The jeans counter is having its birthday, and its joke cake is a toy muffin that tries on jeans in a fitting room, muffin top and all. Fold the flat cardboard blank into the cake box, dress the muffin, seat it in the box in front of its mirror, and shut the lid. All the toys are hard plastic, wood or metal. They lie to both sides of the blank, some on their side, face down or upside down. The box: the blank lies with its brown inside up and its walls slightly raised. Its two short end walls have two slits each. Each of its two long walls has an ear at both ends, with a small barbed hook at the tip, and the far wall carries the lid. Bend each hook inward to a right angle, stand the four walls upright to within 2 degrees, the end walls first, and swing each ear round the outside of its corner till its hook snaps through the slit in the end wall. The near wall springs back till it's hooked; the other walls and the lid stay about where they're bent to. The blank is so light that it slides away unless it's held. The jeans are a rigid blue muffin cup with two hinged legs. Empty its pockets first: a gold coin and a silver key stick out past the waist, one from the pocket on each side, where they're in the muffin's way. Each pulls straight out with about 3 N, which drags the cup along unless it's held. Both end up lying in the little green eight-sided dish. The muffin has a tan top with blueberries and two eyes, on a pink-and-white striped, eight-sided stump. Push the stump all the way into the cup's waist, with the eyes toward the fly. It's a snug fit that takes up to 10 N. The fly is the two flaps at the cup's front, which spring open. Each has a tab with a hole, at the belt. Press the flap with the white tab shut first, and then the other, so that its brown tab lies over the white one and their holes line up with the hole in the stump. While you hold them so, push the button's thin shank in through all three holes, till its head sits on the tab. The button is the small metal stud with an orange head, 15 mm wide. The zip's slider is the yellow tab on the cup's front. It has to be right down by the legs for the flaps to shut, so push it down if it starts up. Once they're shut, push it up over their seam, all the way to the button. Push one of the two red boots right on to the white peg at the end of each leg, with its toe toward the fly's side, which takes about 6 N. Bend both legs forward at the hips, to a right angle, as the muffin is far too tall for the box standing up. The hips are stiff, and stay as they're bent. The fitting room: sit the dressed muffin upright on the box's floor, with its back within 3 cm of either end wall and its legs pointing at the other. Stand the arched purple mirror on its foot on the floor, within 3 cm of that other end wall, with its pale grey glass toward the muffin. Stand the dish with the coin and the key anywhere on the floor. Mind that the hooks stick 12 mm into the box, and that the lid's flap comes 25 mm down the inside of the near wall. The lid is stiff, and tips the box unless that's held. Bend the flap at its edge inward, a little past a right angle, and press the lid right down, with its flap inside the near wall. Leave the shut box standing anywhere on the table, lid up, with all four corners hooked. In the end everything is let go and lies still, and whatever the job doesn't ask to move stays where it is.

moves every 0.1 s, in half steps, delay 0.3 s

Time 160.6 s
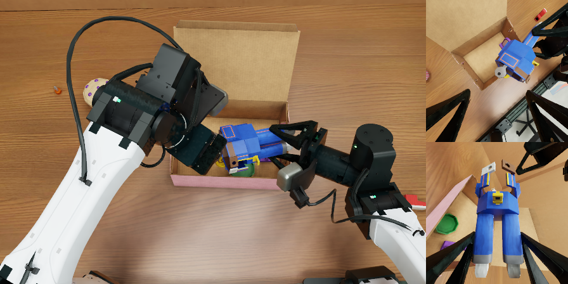C570 R532679311416528547497412547065 L497664305534593515578481440087

R556464499472518524490 L548496516463460470500
R555456503478520526490 L547496517460460470500
R553454502480520527490 L547496517459460472500
R553456502479520529490 L547496517459460472500
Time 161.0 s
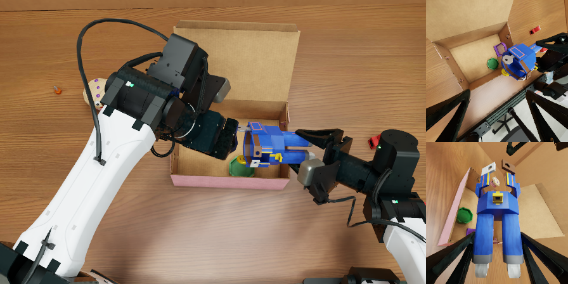C570 R544683309423536553512427567065 L503665307543590508584463461087

R553456502480520530490 L545496516458462473500
R554454505482520531490 L546494515456462475500
R552456504482522534490 L545494516455464477500
R554458505484522535490 L545494516455464477500
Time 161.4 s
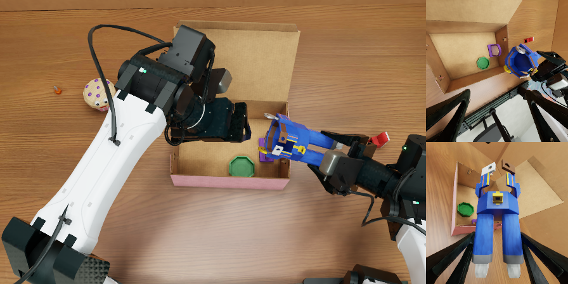C570 R555684309431540560531442575065 L509666309551586500585449485087

R532460504490512530490 L546496515452466477500
R509458504500500523490 L546496515451466479500
R494456505508492516490 L546494515451466479500
R491456506509490514490 L546494515450468480500
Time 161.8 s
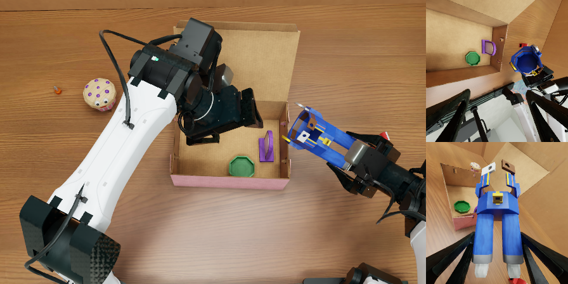C570 R566684309438543566551458575065 L516667311559581493581442511087

R492458504509492514490 L546494515449470482500
R492458504510492513490 L548494513448470483500
R490464503509492512490 L535494506461478486500
R490474500507492510490 L532494504462482487500
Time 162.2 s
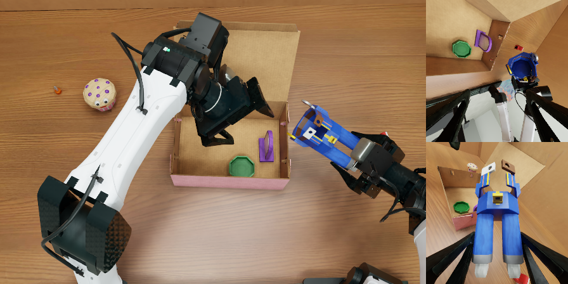C570 R567683309438542566554461575065 L522668314566574486573442536087

R491484498504494508490 L532492507465484487500
R494494498502496504490 L532496507464484488500
L525496504472488491500
L523494502474490491500
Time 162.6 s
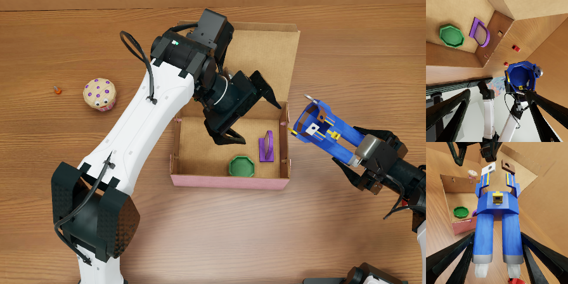C570 R567679310435537566553461575065 L526669316571568481565447555087

L525492504474490491500
L526496505472490491500
L529498504472490491500
L524496501476492492500
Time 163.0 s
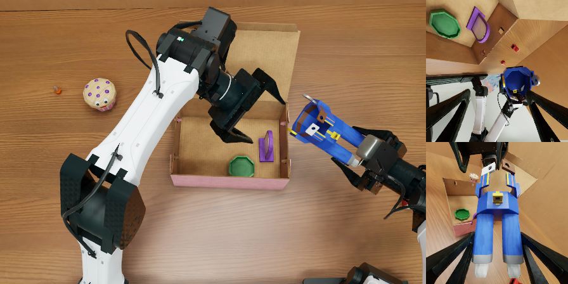C570 R566678309433536566553461575065 L528669317574564478560453565087

L520494497480496493500
L516492499488498493500
L514494498490500493500
L511496496492500494500
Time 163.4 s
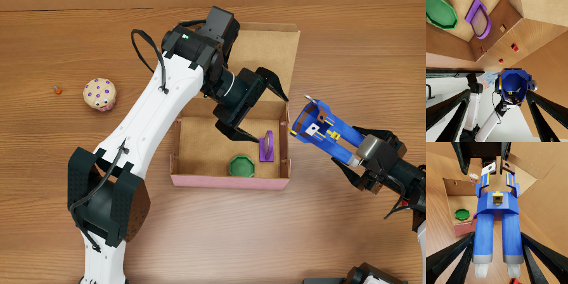C570 R566678309433536566553461575065 L531669318576561476556459572087

L511498496492500494500
L510498497494500495500
L506500499
hold
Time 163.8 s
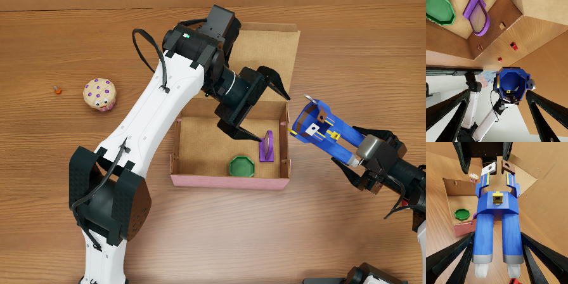C570 R566678309433536566553461575065 L531669318577559475555460574087

hold
hold
hold
hold
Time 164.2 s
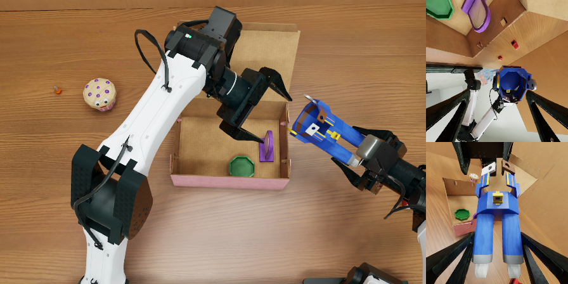C570 R566678309434536566553461575065 L532669318578557473554462575087

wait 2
L511508496503500500460
L522514491503502500460
L523522482497502500460
L518526476493500502476
